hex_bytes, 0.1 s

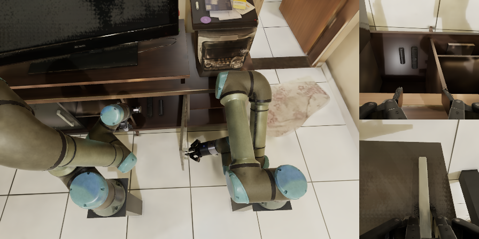R 23 1182 392, -75 66 5, -7 -1 -100, 17. L -271 912 537, -4 82 57, -100 0 -7, 62. Camera 1408, -2 89 46, 100 2 0

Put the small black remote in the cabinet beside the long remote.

78581389C8747FE863FFE787873720800800800495
